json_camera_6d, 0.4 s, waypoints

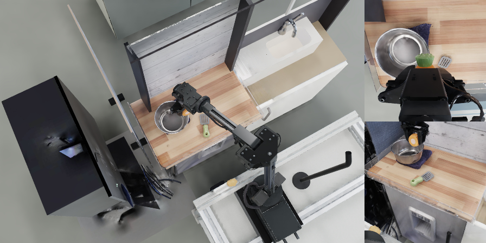R 11 -40 1093, 3 29 96, 90 -43 10, 34. Camera 1152, 0 -28 -96
{"arm": {"position": [0.011, -0.040, 1.093], "rotation": [-0.436, -0.859, 0.270, 0.900, -0.425, 0.100], "gripper": 0.034}}

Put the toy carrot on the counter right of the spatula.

{"arm": {"position": [0.150, -0.087, 1.135], "rotation": [-0.418, -0.870, 0.261, 0.908, -0.406, 0.101], "gripper": 0.023}}
